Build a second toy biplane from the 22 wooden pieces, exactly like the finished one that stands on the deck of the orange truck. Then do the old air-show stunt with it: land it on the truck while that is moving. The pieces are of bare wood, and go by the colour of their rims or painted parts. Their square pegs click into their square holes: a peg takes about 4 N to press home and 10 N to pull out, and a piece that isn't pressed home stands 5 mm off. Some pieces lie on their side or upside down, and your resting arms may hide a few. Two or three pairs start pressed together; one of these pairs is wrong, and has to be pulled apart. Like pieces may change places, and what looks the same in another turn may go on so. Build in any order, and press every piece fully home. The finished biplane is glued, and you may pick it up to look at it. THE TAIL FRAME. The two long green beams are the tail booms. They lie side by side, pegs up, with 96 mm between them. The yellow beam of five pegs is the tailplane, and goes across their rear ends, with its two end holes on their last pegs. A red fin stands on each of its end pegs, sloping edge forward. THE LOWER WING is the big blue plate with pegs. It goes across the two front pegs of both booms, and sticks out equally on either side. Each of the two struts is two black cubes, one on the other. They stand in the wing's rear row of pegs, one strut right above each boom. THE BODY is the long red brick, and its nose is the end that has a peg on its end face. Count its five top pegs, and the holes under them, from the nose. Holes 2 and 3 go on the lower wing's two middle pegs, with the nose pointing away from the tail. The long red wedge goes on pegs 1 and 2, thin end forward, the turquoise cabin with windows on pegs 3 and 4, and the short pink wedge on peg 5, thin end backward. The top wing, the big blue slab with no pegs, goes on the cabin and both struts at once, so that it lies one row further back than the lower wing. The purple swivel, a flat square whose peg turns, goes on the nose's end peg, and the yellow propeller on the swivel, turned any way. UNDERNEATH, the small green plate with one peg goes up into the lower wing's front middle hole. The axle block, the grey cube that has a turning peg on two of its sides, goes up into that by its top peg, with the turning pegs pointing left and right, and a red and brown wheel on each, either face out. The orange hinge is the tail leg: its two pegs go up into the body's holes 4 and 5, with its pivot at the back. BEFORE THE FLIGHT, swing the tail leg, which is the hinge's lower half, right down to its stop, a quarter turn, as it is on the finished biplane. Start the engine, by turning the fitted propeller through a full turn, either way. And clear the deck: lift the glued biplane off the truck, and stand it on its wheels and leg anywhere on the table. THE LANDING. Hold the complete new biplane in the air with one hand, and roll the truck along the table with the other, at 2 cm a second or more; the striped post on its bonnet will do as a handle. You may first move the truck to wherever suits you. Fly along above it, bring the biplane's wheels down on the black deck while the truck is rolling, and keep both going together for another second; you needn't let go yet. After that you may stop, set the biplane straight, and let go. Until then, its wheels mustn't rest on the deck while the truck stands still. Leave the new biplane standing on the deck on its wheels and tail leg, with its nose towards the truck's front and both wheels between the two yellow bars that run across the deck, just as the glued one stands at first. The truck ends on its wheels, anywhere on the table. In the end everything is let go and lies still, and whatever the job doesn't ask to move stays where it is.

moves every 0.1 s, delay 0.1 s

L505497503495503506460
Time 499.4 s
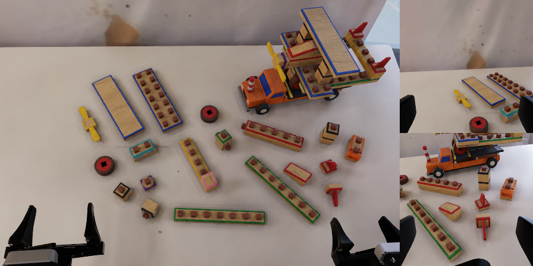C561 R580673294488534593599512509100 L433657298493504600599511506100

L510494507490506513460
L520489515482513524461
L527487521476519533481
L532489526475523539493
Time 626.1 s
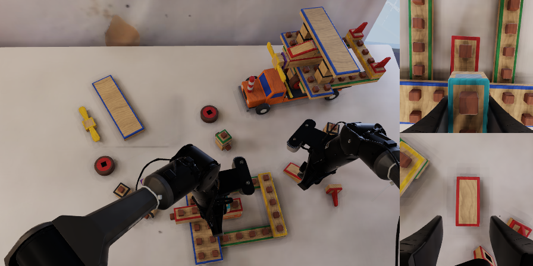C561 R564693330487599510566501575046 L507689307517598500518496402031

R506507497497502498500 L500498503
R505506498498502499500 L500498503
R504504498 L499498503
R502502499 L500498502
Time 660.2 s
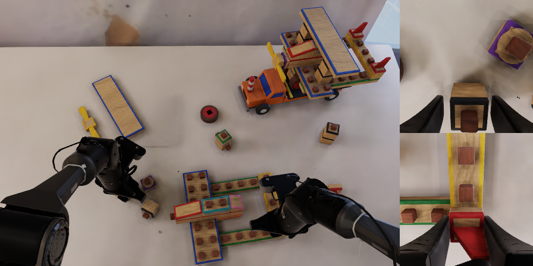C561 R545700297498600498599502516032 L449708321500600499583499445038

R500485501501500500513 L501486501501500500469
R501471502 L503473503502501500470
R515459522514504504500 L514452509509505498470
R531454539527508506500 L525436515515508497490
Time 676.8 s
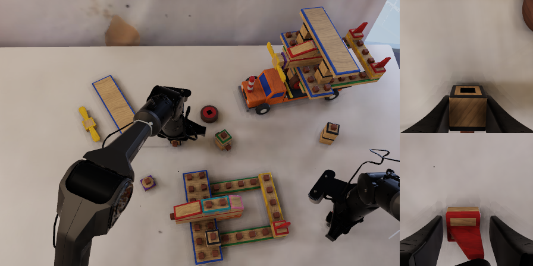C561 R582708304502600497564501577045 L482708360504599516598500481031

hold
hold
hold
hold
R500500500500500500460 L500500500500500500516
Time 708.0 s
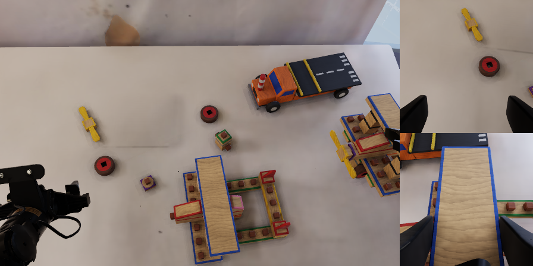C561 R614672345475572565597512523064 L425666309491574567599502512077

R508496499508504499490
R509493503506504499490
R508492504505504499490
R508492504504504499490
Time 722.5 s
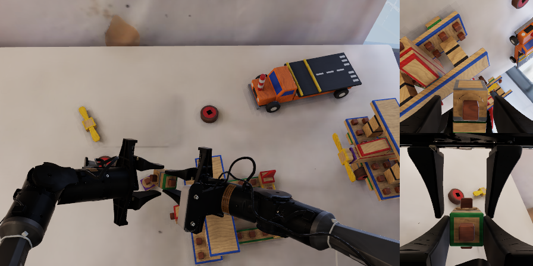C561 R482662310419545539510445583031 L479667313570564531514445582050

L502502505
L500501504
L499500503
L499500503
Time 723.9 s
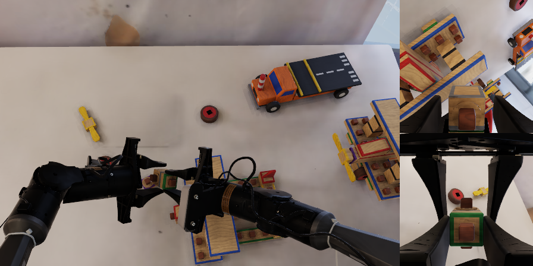C561 R482662310419545539510445583031 L480667315569564533513444582043

L500500500500500500464
L500500500500500500470
L500500500500500500470
L500500500500500500470
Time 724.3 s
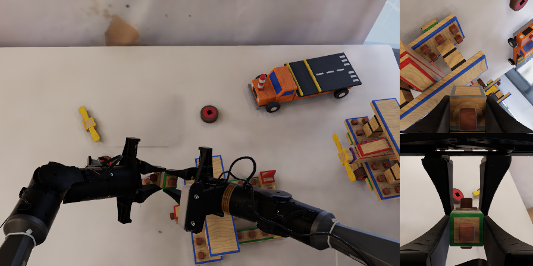C561 R482662310419544539510445583031 L480667315569564533513444582031

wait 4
R500501499500500500515
R500501499500500500515
R500500499500500500512
hold
hold
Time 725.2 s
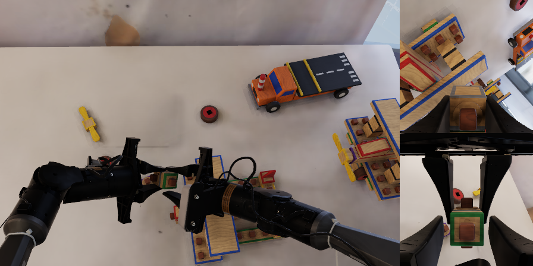C561 R482662310419545539510445583044 L480667315569564533513444582031

hold
hold
R503499498
R506498497
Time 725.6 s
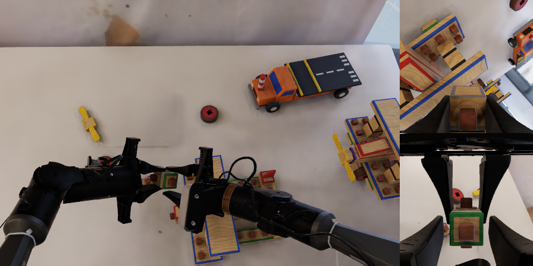C561 R483662310419544539510445583044 L480667315569564533513444582031

R511496495
R515494493
R519493492
R522492493
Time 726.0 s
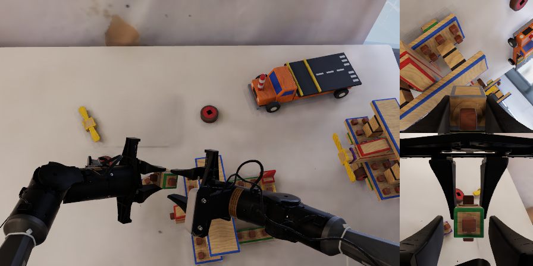C561 R486660308419544539510445583044 L480667315569564533513444582031

R520493494
R517495496
R511498499
R507501501
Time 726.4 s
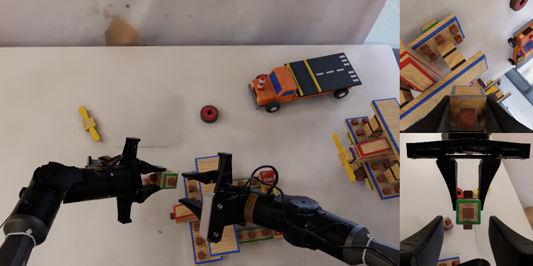C561 R491657305418543538510445583044 L480667315569564533513444582031

R504502503
R503502503
R503502504
R503502504
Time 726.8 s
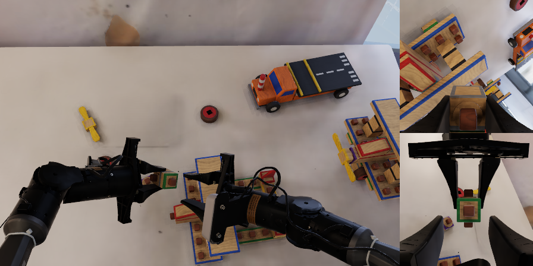C561 R492656304418543538510445583044 L480667315569564533513444582031

R502502503
R501501502
hold
hold
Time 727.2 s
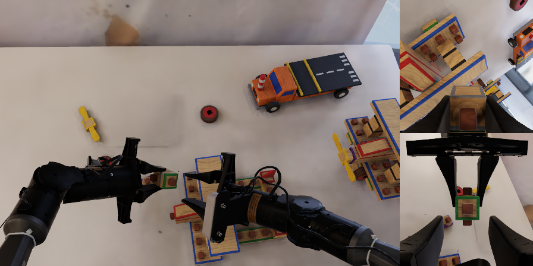C561 R492657305419544539510445583044 L480667315569564533513444582031

hold
hold
hold
L493509504501504507490
L485518508501508515490
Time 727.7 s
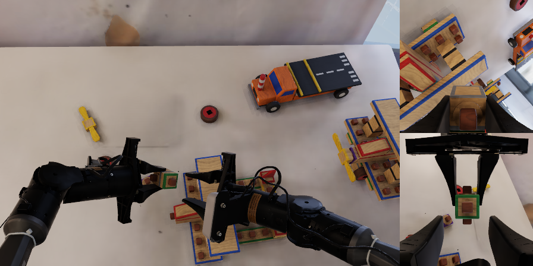C561 R493657305419544539510445583044 L480668315569564533513444582031

L467531518502515529490
L453539525503521538490
L442540530503524543490
L436537533504524543490
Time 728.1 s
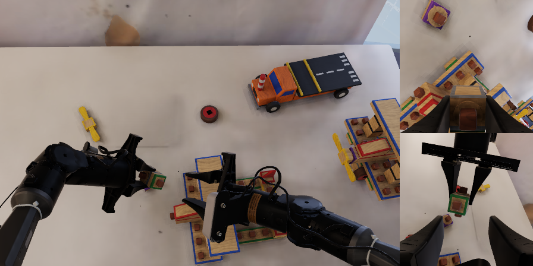C561 R493657305419544539510445583044 L469678320552583522543453577031

L433530537504524542490
L432524540503524541490
L437520540503521537490
L443518538503519533490
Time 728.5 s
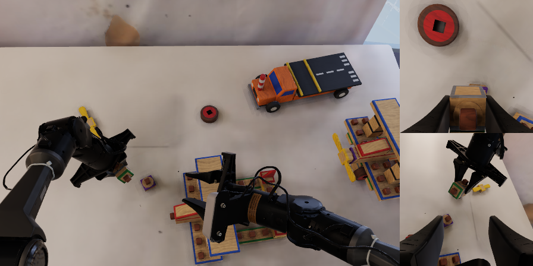C561 R493657305419544539510445583044 L447690331515598514578479560031

L462517527502513522490
L478517517502508513490
L491509510502504506490
L496503506502502503490
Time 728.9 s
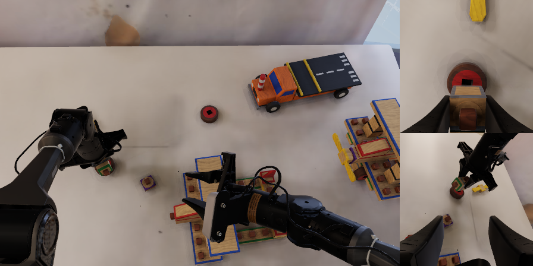C561 R493657305419544539510445583044 L435696338495599514588498548031

L497500503
L497499502
L498499502
L498499502
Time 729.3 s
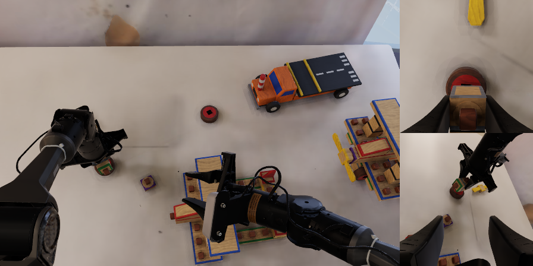C561 R493657305419544539510445583044 L435697339494599514588498547031

L498499502
hold
hold
hold
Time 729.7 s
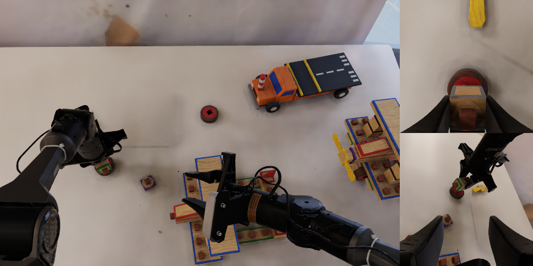C561 R493657305419544539510445583044 L434697339493599515588499547031

hold
L500500501500496500490
L500501500500491500490
L500502500500492500490
L500503500500495500490
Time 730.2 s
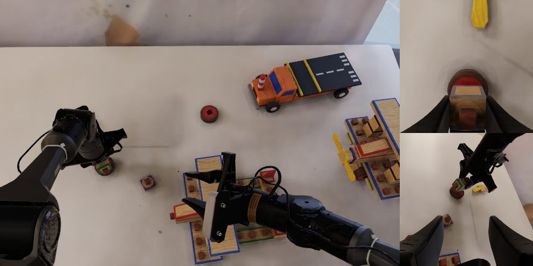C561 R493657305419544539510445583044 L434697339492599514586500551031

L500502500
L500502501
hold
hold
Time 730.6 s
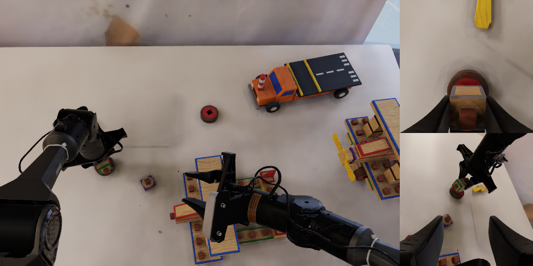C561 R493657305419544539510445583044 L434698339492599514585500553031

hold
hold
L500501500
L500502500
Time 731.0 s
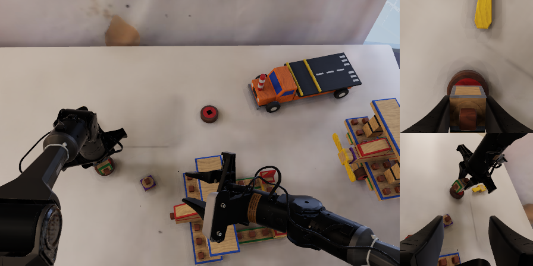C561 R493657305419544539510445583044 L434698339492599514585500553031

L500503500
L500503499
L500504499
L500504500
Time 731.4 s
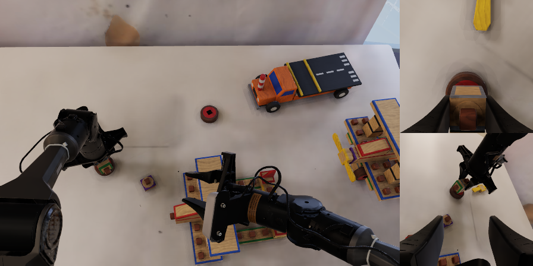C561 R493657305419544539510445583044 L434699340492599515585499553031

L500505499
L500506499
L500512495498500500490
L500519491496500500490
L500525485493499500490
L500531479490499500490
L500531479490499500490
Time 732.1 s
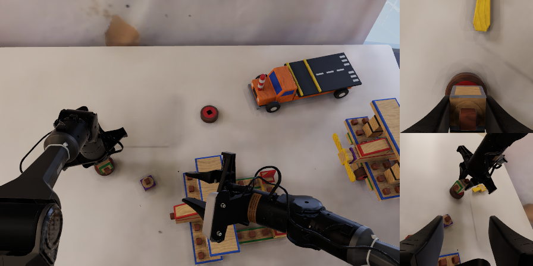C561 R493657305419544539510445583044 L434699340491598515584499554031

L500530480490500499490
L500521488494500500490
L500514495497500500490
L500511498499501500490
L500509500500501500490
L500509499
L500510499
L500510499
L500510499
L500510498
L500510498
L500510498
L500510498
L500501499
L500493500500500500490
L500491498499502498490
L499489496497504497490
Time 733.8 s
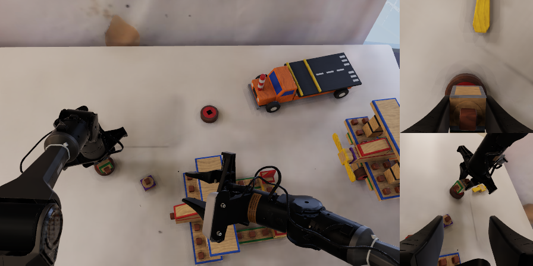C561 R493657305419544539510445583044 L434698340491598516585499553031

L500490495497503497490
L500492496498501498490
L499496497
L499498498500498500490
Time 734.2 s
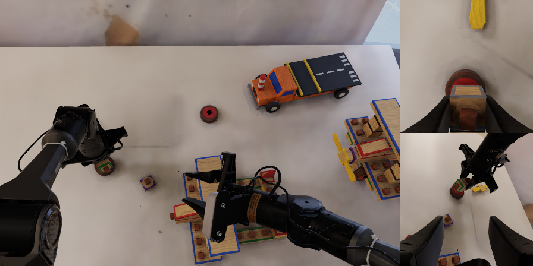C561 R493657305419544539510445583044 L435697340493599514587499550031

L500499499
L500500499
hold
L499500499
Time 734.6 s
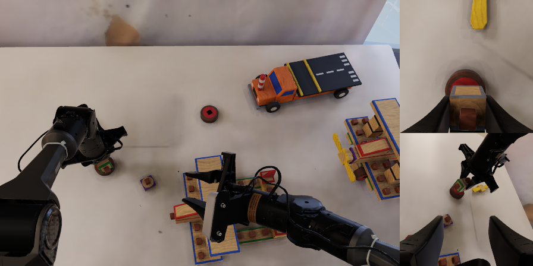C561 R493657305419544539510445583044 L435697340493599514586499552031

L498500499
L498500499
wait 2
L499501498501498501490
L499502497501495502490
L498502498501496502490
L499502499
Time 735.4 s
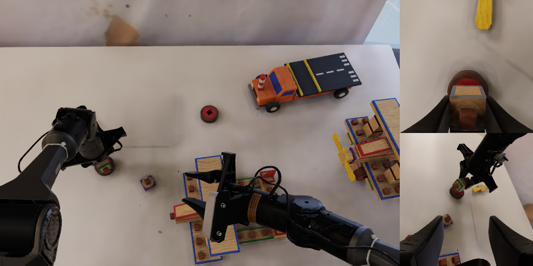C561 R493657305419544539510445583044 L434698339491599514584500555031

hold
L501502500
hold
hold
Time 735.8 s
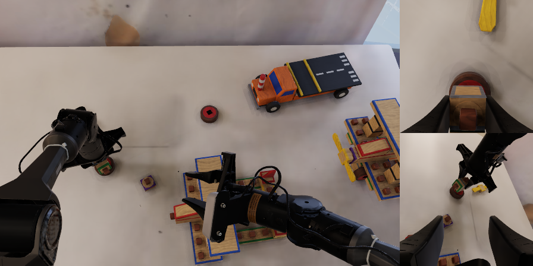C561 R493657305419544539510445583044 L434698339490598514583500556031

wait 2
L501501499
L501502499
L501502500
L500503500
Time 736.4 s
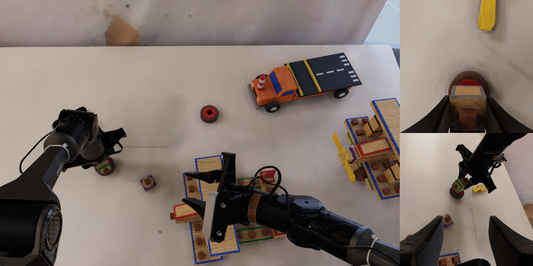C561 R493657305419544539510445583044 L434699339490598515583500555031

L500503501
L500504502
L500505502
L500506501
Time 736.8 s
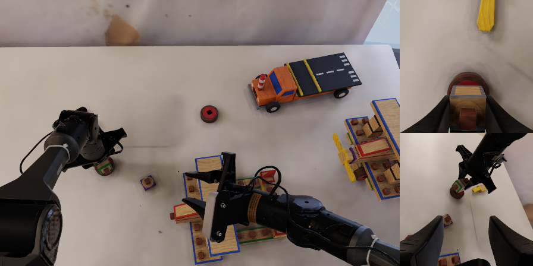C561 R493657305419544539510445583044 L434699339490598515583500555031

L500512497497499500490
L500518492495499500490
L500525486492499499490
L500531480489499499490
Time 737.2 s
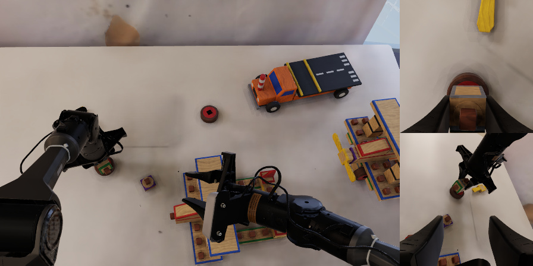C561 R493657305419544539510445583044 L434699339490598516583500556031

L500530481489499499490
L500530482490499500490
L500521489493500500490
L500514496497500500490
L500510499498500500490
L500508501499500500490
L500509500
L500510500
L500510500
L500510500
L500510500
L500510500
L500510500
L500510500
L500501500
L500493500500500500490
L500490499499502498490
L501488498497503496490
L501489499498503496490
L501492500499501497490
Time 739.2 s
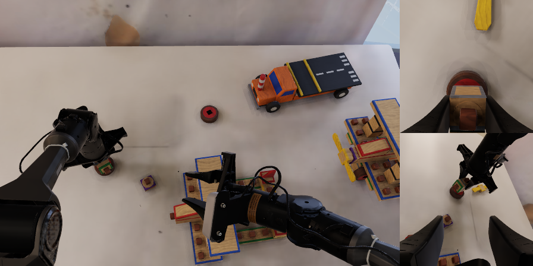C561 R493657305419544539510445583044 L435697339492599514584499554031

L500496501
L500498502500499500490
L499499502
L499499502501498501490
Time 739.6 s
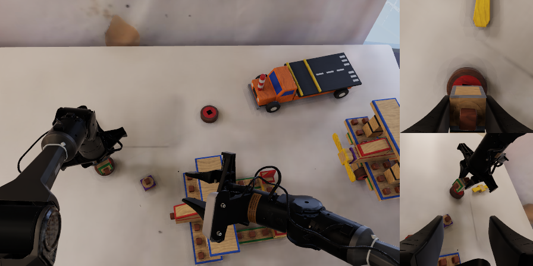C561 R493657305419544539510445583044 L435697339493599513585499553031

L499499502
L499499502
hold
hold
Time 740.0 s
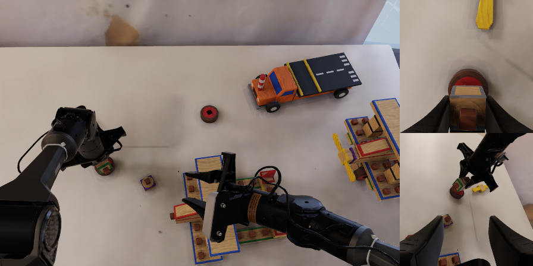C561 R493657305419544539510445583044 L434697339492599514584499555031

hold
L501501501
L502502500
L502503500
L501504500
L500505499
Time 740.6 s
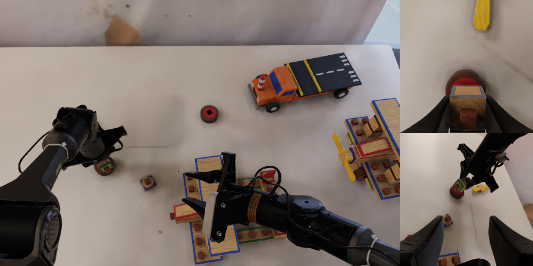C561 R493657305419544539510445583044 L435697339492599515584499555031

L500505498
L500505497
L500505497
L500504497
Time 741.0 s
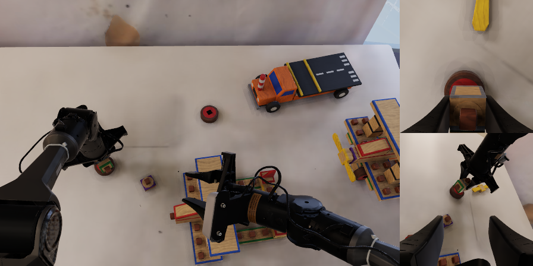C561 R493657305419544539510445583044 L435697340492598515584498555031

L500504498
L500504498
L500504499
L499503499
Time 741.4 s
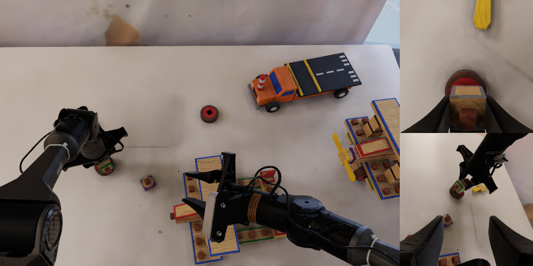C561 R493657305419544539510445583044 L435698339492599514584499555031

L500503500
L500503501
L500503502
L500504502
L500506502
L500506502
L500505502
L500505502
L500505502
L499505502
L500505502
L500505502
L500505502
L500499501
L500493500
L498490500500501499490
L497488500499503498490
L498488500499503498490
